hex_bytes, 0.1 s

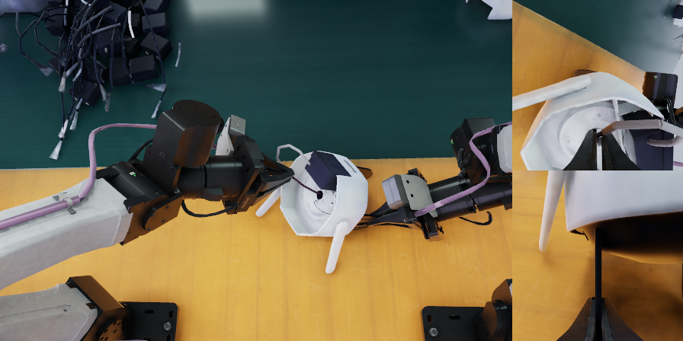R 113 650 172, -89 44 -13, -15 0 99, 3. L -23 578 227, 79 58 22, 49 -80 36, 3. Camera 690, -10 92 38, 99 11 0

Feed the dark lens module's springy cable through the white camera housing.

800800800800800800FFF800800800800800800FFF
